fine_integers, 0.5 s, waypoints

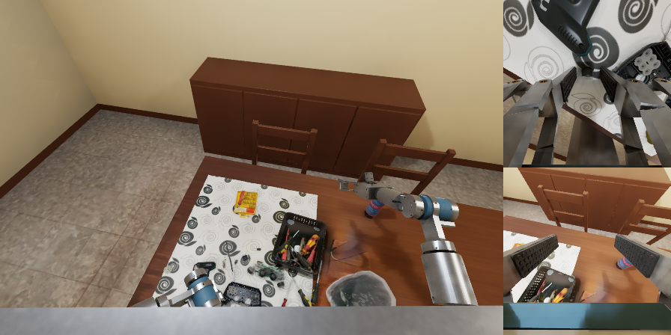R 636 -396 304, 75 0 -66, 1 -100 1, 93. L 261 144 14, 1 0 -100, 45 -89 0, 41. Base. Camera 54 -1 1040, 66 -1 -75, 0 -100 0
63584,-39628,30362,28605,138,12865,9278,26107,14432,1440,30548,7256,145,4056,0,0,0

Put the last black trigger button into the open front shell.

63559,-39703,30362,28598,129,12862,9278,25896,14641,1625,30499,7330,111,0,0,1,0
